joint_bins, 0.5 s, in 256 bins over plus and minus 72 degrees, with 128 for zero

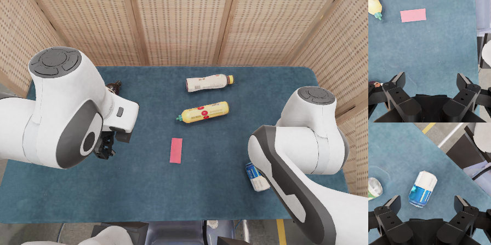R joints -8 -17 13 -150 -3 119 88, 345 -242 203, -25 -13 -96, -78 62 12, 85. L joints 0 -40 -1 -153 0 111 45, 325 244 313, -3 1 -100, -100 2 3, 85. Camera 170 36 888, 37 4 -93, 16 -99 2

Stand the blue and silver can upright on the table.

130 158 129 140 115 128 175 255 128 128 128 128 128 128 128 255
